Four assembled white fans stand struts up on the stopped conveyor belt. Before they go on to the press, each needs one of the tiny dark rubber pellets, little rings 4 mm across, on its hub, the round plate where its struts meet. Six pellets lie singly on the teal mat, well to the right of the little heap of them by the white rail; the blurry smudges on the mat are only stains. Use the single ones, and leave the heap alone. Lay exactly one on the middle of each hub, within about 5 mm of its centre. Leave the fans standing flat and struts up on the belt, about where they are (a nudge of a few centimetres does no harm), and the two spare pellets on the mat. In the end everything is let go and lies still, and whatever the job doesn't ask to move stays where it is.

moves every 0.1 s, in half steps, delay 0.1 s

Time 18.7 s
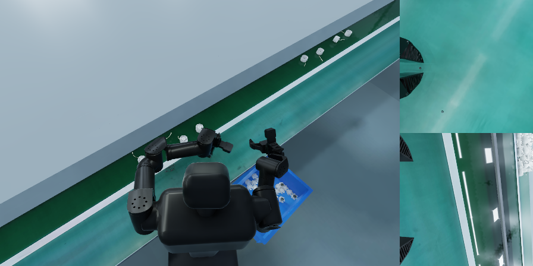C559 R588793422478557579595495530094e579791307 L520825406501600500460500408014e450749364

hold
hold
hold
L500506500
L500514500
L500518500
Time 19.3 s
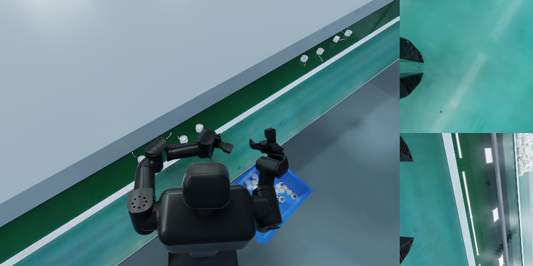C559 R588793422478557579595495530094e579791307 L520826405501600500460500408014e451749364

L500518500
L500514500
L498512500
L496510497
L496506497
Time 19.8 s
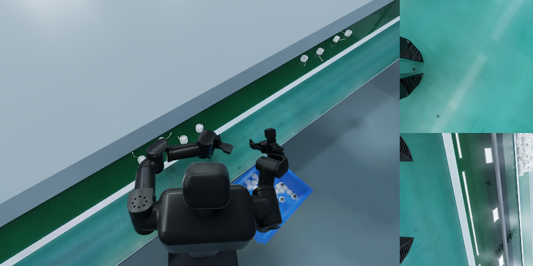C559 R588793422478557579595495530094e579791307 L521828406501600501460501408015e451750363

L497502495500500500485
L497498495500500500485
L496498497500500502490
L496500501
L496500501
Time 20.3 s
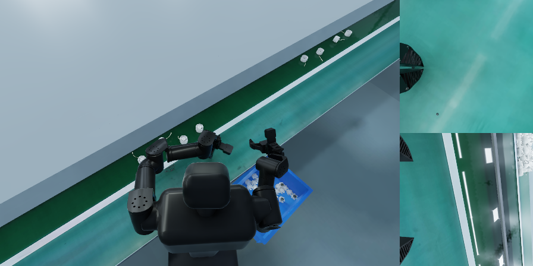C559 R588793422478557579595495530094e579791307 L521828405501600500460501409002e451750364

hold
hold
L498504502
L500500500
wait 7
L495478503
L493454505
L467432527500494498498
L443422545500488498498
L434442553502486498498
